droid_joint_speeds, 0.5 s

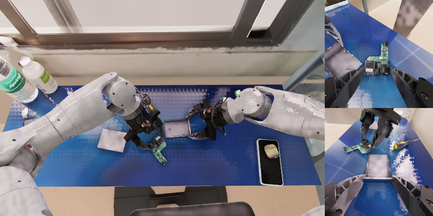R joints -15 -28 -23 -102 44 -1 34, 329 -94 18, -1 71 -70, 100 2 0, 68. L joints 34 -50 -10 -92 -7 -5 -80, 281 47 19, -44 -36 -82, -63 77 0, 59. Camera 99 26 794, 37 -2 -93, -6 -100 0

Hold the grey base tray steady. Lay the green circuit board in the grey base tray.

[0.01, 0.01, 0.00, -0.02, -0.01, 0.02, -0.02, 0.30, -0.13, 0.22, -0.03, -0.27, -0.21, 0.37, 0.10, 0.44]
